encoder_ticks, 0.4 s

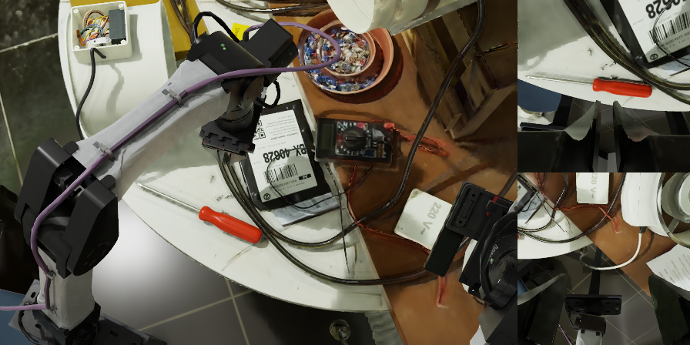R joints -10 86 111 -87 -5 -10, 280 -251 317, 48 0 -88, 2 -100 1, 87. L joints -16 112 97 -73 -3 -25, 333 108 118, 4 5 -100, 16 -99 -4, 13. Camera 75 -67 1006, 27 13 -95, 43 -90 0
1932,3027,3311,1061,1993,1937,87,1864,3325,3151,1218,2010,1762,13

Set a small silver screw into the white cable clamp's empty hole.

1932,3027,3311,1061,1993,1937,87,1910,3406,3091,1314,2037,1766,12
